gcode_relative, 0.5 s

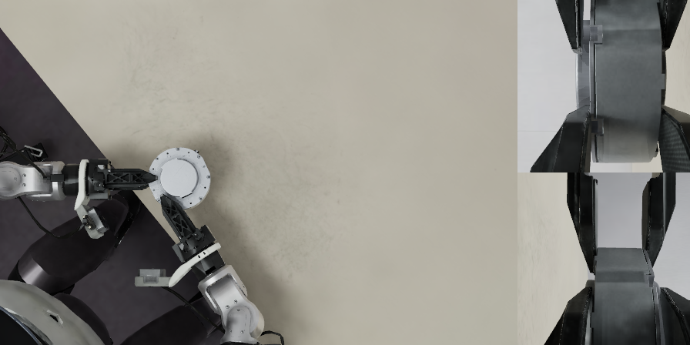R 268 8 101, 28 96 -1, 1 1 100, 33. L 278 49 99, 66 -75 -2, -1 2 -100, 27. Camera 305 -145 1454, 7 6 -100, 65 -76 0

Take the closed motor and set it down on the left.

T1 G91 G1 X1.0 Y-0.2 Z0.8 A0.3 B-0.2 C0.0 S55.3
T2 G91 G1 X0.0 Y0.6 Z-1.2 A0.0 B0.0 C0.0 S0.0
